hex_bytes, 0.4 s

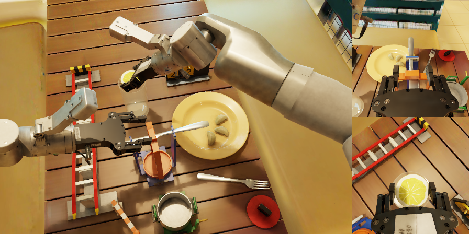R -114 637 484, -60 75 29, 43 0 90, 57. L -73 570 293, 92 28 26, 27 -1 -96, 47. Camera 809, 0 87 50, 100 0 0

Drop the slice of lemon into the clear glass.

8048067FC7F77FF7FD0057D37FC82680080080066A
